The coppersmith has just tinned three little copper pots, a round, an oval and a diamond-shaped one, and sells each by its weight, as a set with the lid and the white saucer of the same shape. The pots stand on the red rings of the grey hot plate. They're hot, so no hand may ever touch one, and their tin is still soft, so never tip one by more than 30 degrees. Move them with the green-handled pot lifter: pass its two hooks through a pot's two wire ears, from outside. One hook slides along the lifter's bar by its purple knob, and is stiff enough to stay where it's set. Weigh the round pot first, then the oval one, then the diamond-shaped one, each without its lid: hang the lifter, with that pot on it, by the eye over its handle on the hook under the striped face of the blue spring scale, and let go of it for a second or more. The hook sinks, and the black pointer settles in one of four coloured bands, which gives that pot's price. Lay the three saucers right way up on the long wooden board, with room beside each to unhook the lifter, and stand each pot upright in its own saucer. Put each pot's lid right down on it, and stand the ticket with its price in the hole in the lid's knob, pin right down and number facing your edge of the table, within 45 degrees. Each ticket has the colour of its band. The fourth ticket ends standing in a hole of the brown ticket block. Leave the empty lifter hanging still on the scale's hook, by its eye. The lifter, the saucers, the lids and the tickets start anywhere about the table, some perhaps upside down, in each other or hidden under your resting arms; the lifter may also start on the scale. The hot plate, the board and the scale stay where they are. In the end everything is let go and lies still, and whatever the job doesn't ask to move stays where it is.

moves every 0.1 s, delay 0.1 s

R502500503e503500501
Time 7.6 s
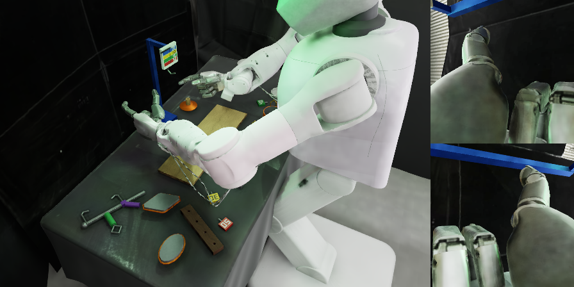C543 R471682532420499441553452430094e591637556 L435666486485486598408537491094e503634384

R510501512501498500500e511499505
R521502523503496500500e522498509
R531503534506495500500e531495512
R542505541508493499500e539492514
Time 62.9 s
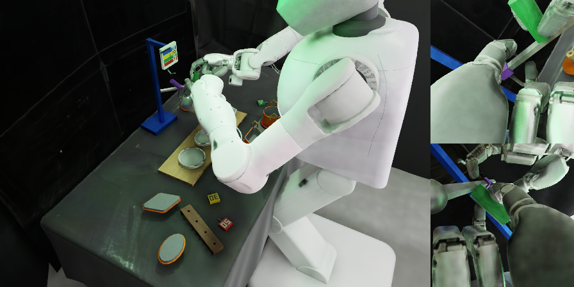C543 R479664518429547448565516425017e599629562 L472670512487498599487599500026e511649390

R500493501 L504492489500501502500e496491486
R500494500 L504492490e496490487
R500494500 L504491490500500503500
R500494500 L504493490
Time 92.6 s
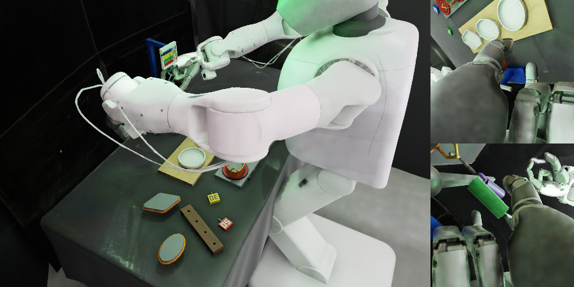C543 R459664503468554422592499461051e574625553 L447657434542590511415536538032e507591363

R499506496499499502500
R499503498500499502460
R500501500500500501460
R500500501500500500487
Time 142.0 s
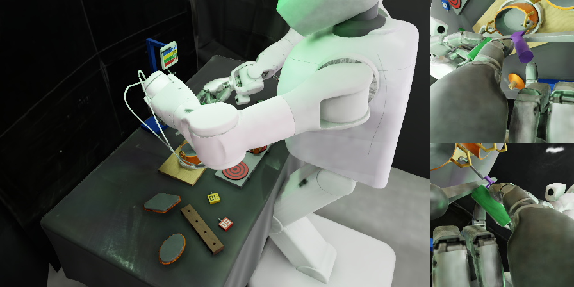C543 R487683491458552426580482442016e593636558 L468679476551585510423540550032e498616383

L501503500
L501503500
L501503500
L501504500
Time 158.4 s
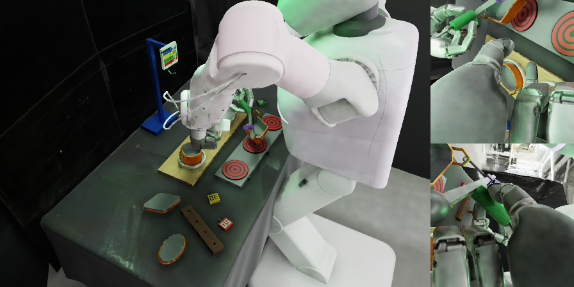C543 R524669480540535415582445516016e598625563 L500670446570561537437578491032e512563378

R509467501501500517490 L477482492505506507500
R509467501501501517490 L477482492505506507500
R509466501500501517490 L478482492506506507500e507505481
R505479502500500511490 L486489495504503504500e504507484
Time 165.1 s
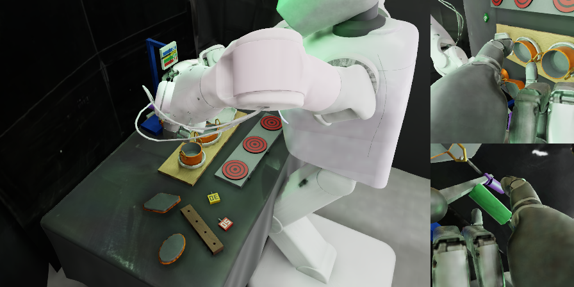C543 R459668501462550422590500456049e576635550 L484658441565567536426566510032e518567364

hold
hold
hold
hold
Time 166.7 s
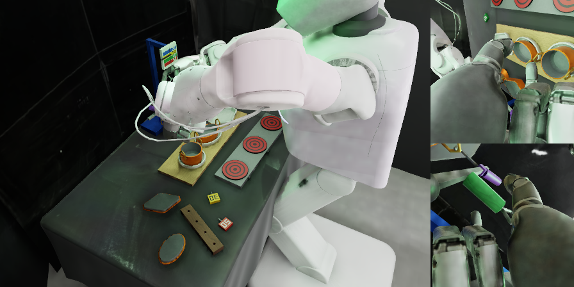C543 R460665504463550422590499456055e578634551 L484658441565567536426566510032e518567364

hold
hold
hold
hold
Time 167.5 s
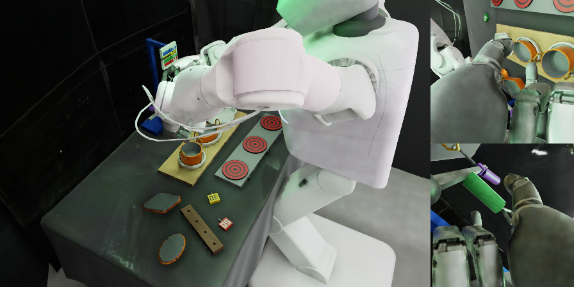C543 R460665504463550422590499456055e578633551 L484658441565567536426566510032e518567364

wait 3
R500503499502499499500
R500505498504498498500
R499506498505497498491
R500507498506497497491
R500506497506497497493
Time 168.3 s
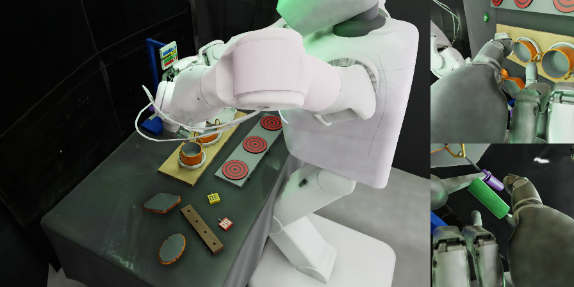C543 R460668503467556424591499459052e576632551 L484658441565567536426566510032e518567364

R500505498505498498500
R500503499503499499460
R500501500501500500460
R500500500500500500487
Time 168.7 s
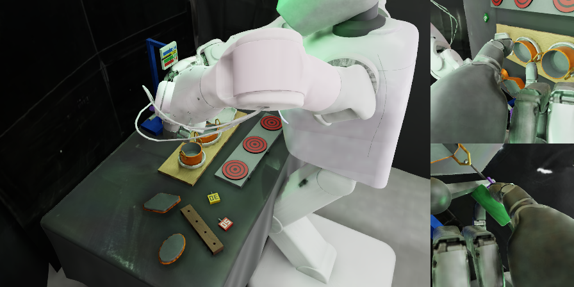C543 R460669503470561427592498461016e575631551 L484658441565567536426566510032e518567364

R500500500500500500487
R500500500500500500487
R499493500499500501490
R499487499498499502490
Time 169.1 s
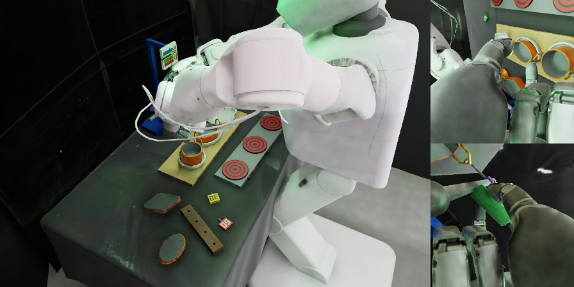C543 R460669503470561427592499461016e575631551 L484658441565567536426566510032e518567364

R499483499
R499482499498500502490
R500486498497501502490
R501490498
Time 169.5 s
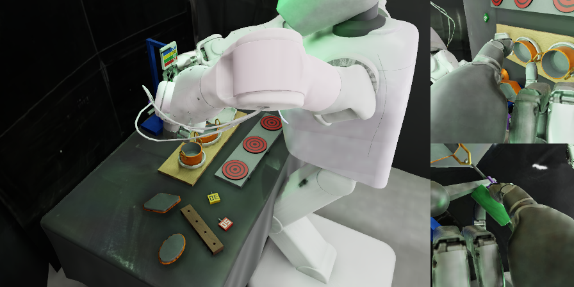C543 R460663502469558425592500462016e576630552 L484658441565567536426566510032e518567364

R504492496499504501490
R508493493499507501490
R510496493499506501490
R510497494499505501490
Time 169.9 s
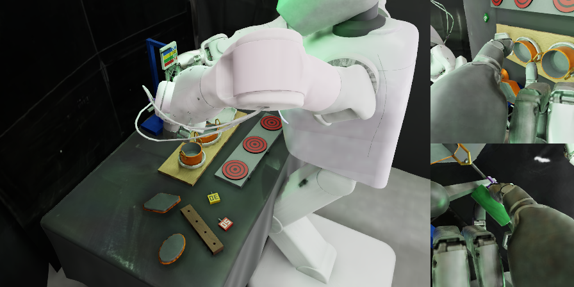C543 R462660499464557426590500456016e579630554 L484658441565567536426566510032e518567364

R510498493499505501490
R510499493500504501490
R510499493500504500490
R510499493500504500490
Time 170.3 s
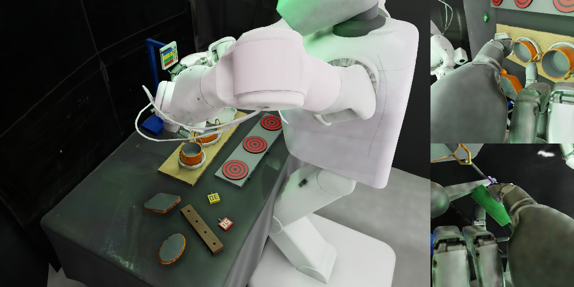C543 R467659496459556428587500450016e583631555 L484658441565567536426566510032e518567364

R510499493500504500490
R510499493500504500490
R506499496
R507494495500502501490
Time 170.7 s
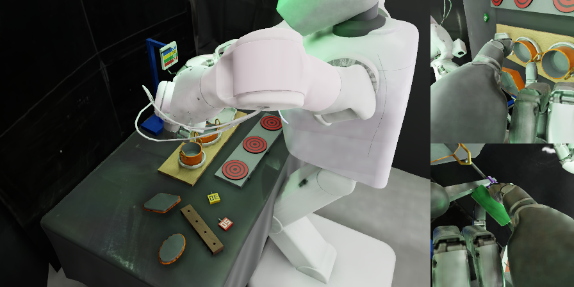C543 R471659493455556431584500446016e585631556 L484658441565567536426566510032e518567364

R510489492
R507478495
R503468498
R501479499
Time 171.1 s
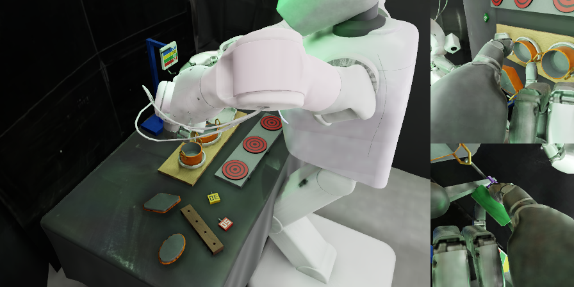C543 R475653491454556431583500444016e586630558 L484658441565567536426566510032e518567364

R500494500e498492502
Re499494502
R499497500
hold
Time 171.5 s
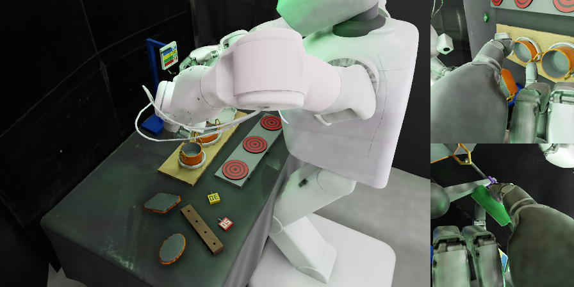C543 R475650490454556432583500444016e586627559 L484658441565567536426566510032e518567364

hold
hold
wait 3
R500490500
R500480500
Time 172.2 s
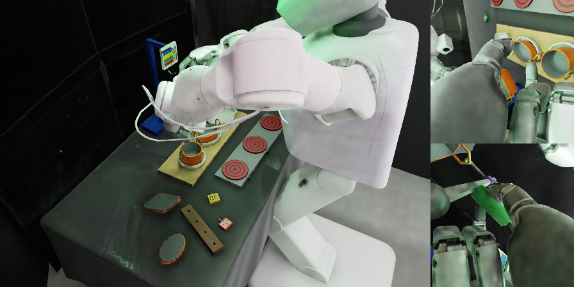C543 R475648490454556431583500444016e586627559 L484658441565567536426566510032e518567364

R500477501
R500478501
R500488501e498488503
R500498501e499492502
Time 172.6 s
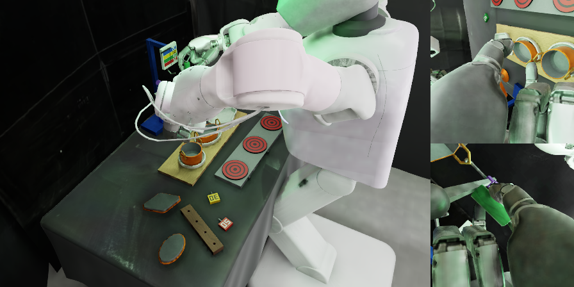C543 R475640490454556431583500444016e585623560 L484658441565567536426566510032e518567364

hold
hold
hold
R502505506499501500490e505503502
R508518520499502502490e519509505
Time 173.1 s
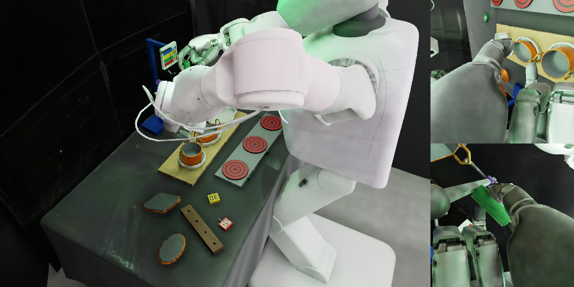C543 R475640491453556431583500444016e587622561 L484658441565567536426566510032e518567364

R518534536499502503490e536515509
R530548547499502503490e549515510
R542555550501501502490e557510509
R551555546504500501490e557503506
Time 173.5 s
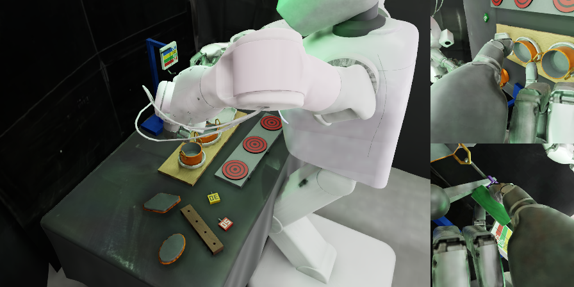C543 R485655506449553432582504442016e602627563 L484658441565567536426566510032e518567364

R554548538505499501490e552496504
R547537527504498500490e540493502
R530522515503498499490e523494500
R512508506e509497500
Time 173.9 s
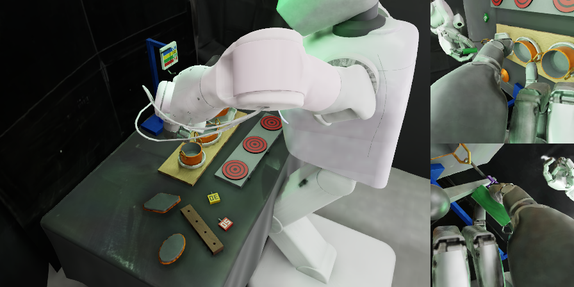C543 R505673520450556434583508445016e621626565 L484658441565567536426566510032e518567364

R503501501
hold
hold
hold
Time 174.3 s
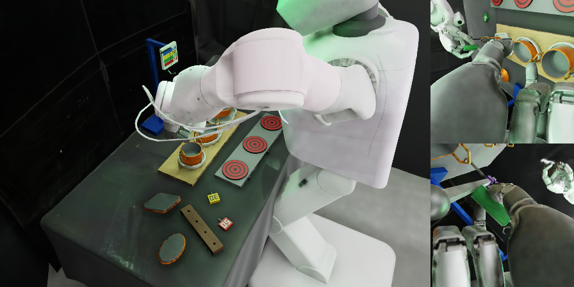C543 R507674521451557434583508445016e623626565 L484658441565567536426566510032e517567364

hold
L498501504500502502500e497500503
L491501515502508507500e490501512
L485502531505516513500e482503523
L486503547508523517500e476508531
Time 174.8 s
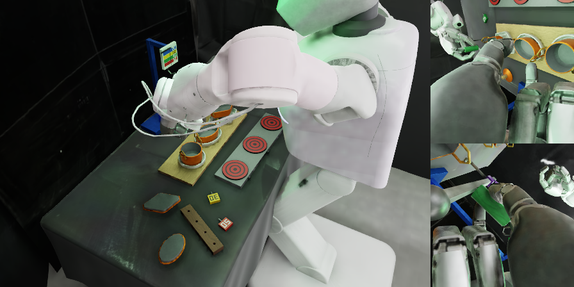C543 R507674521451557434583508445016e623626565 L481658446562572532422560519032e514568368

L494504561511528517500e472514537
L507507568513531514500e472521540
L520508567515532511500e474525539
L526506559515529508500e480526533
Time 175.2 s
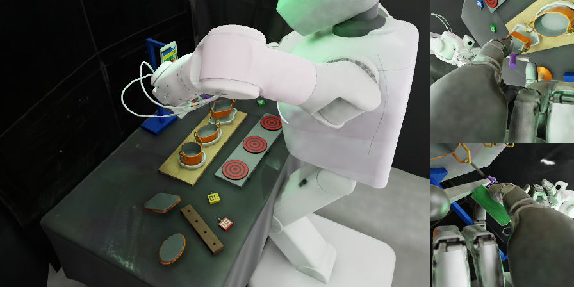C543 R507674520451557434583508445016e623626565 L481660473555581521428533561032e504575383

L525504545513522505500e486523526
L517503526508513502500e492515515
L507502509502505501500e497506506
L502500502
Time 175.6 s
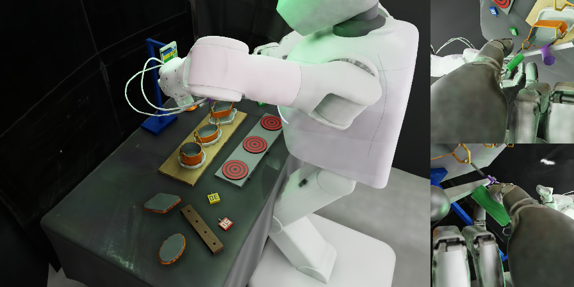C543 R507674520451557434583508445016e623626565 L490661489555581518447518583032e498583393

hold
hold
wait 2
R500502499499501500490 L499504502502499501500
R500504499 L498507503503498501500
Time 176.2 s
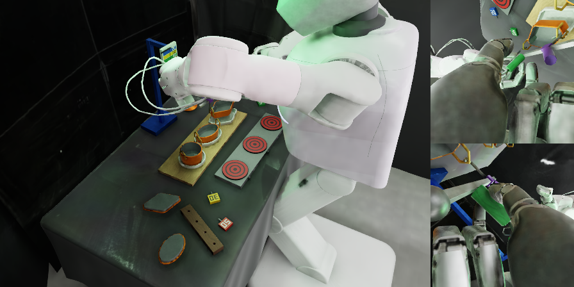C543 R507674520451557434583508445016e623626564 L490662490555582519447517583032e498583393

R500505499 L497510504503497502500
R500506499499501500490 L496511505504496503500
R500507499 L496511505504496503500
R500507500 L496511506504496503500
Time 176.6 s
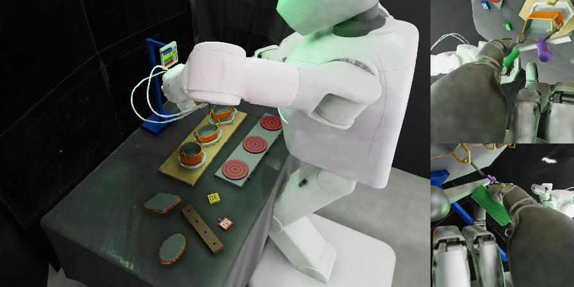C543 R507677520450556434583507444016e623627564 L488666491551582526442511581032e497586393

R500507500 L497512506504496502500
R500507499 L497512505504497502500
R500507499 L497511505504497503500
R499507500 L497511506504496503500
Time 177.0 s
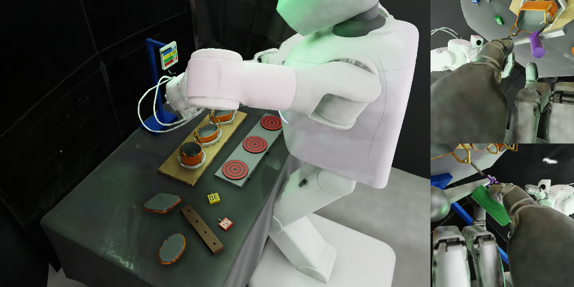C543 R507680520450556434582507444016e622628564 L487671494546582534437503578032e496590394

R499504500 L498507503502498501500
R500503500 L498506503502498501500
R500504500 L498507504503498502500
R500504499 L499507503502498502500
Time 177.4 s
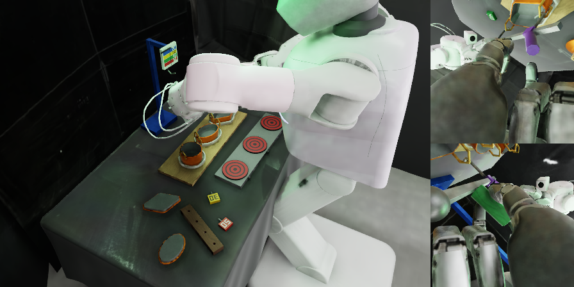C543 R507682520450556434582507444016e621629563 L486674496543582539434498575033e496592394

R500504499 L498507503502498502500
R500504500 L498507503502498502500
R500503500 L498507503502498501500
R500502500 L498505502
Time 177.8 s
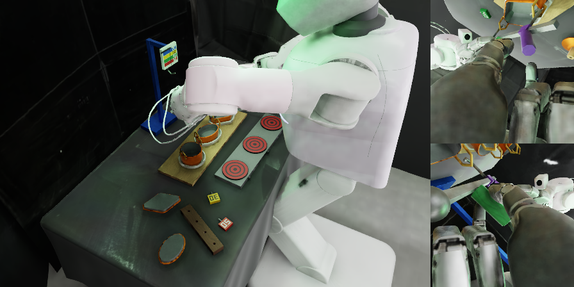C543 R507683520450556434582507444016e621630563 L485677497539581543432494573033e495595395

R500502500 L500504502501499501500
R501502500 L501504503
R501502500 L501505503501499501500
L500504503
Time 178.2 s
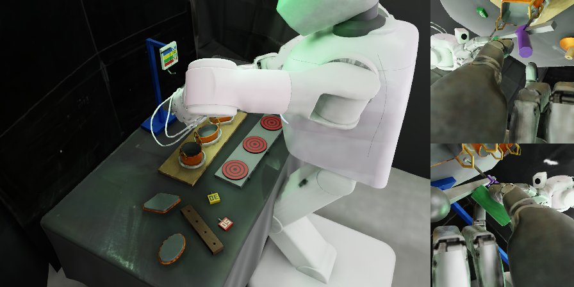C543 R507684520450556434582507444016e621630563 L485679498538581545431492572033e495596396

L500503501
L500503501
L501503502
L502503502
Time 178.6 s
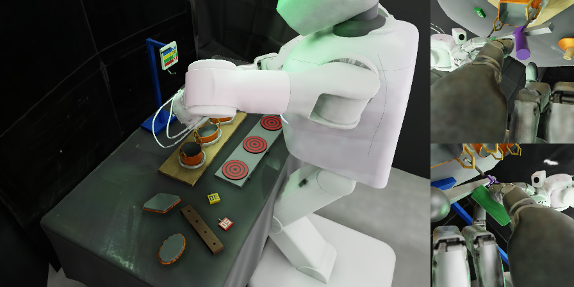C543 R507684520450556434582507444016e621630563 L485680499537581545431492572033e495597397

L501503502
L501503502
L501502501
L501502501
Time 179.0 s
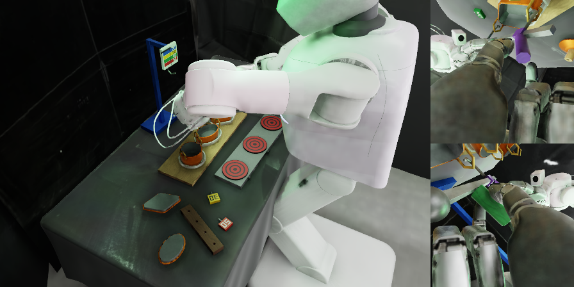C543 R507684520450556434582507444016e621630563 L486681499537581545431492572033e495598398

L501502501
L501503502
L501503502
L501503501
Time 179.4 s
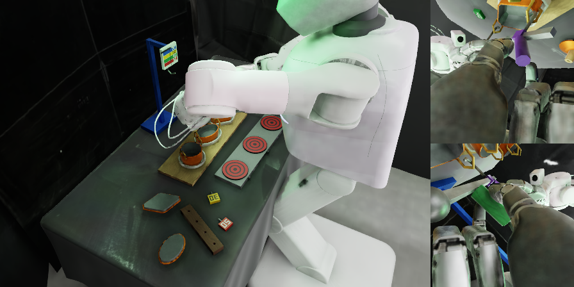C543 R507684520450556434582507444016e621630563 L486682500537581545431492572033e495599399

L501502501
L501501501501500500467
L500501501501500500467
L500500500500500500490
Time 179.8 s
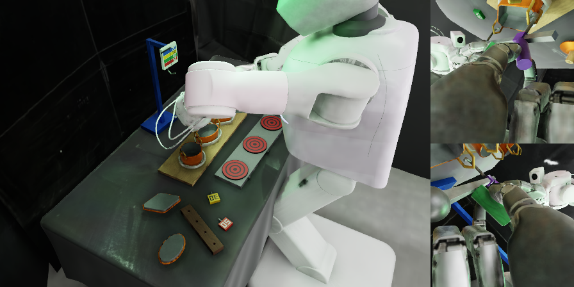C543 R507684520450556434582507444016e621630563 L487683500537581546431491572013e495599399

L500500500500500500490
L500500500500500500490
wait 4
R501500501 L498500498
R503500503 L497500497
R504501503 L496500497
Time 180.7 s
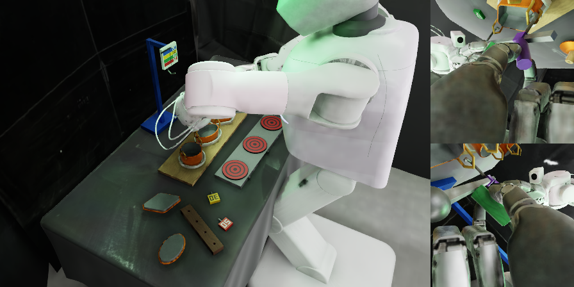C543 R508684520450556434582507444016e621630563 L486683500537581546431491572013e495599399

R502500502 L497500498
R502500502 L498500498
R503500503 L497499497
R503500503 L497499497
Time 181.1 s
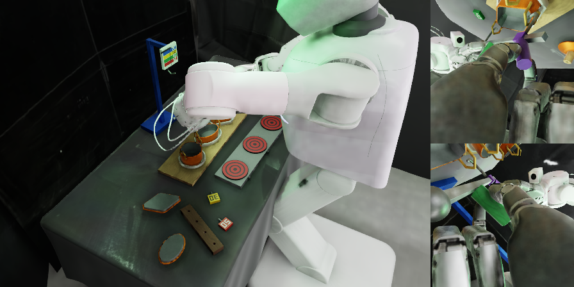C543 R509684521450556434582507444016e622630563 L485683499537581546431492572013e495599398

R503500503499501500490 L497500498
R503500503 L497500498
R502500503 L497500498
R501500502 L497500498
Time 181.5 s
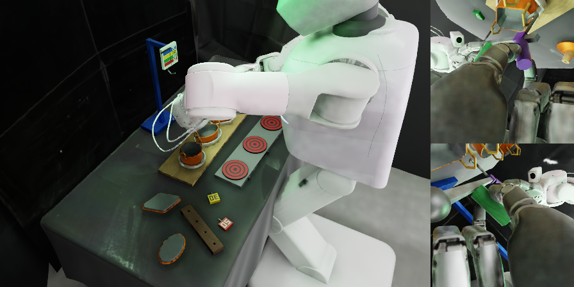C543 R510684522450555434582507443016e623629563 L485683498537581546431492572013e495599398

R502500502 L497500498
R503500503 L497500498
R502500504 L497500497
R502500503 L497500497
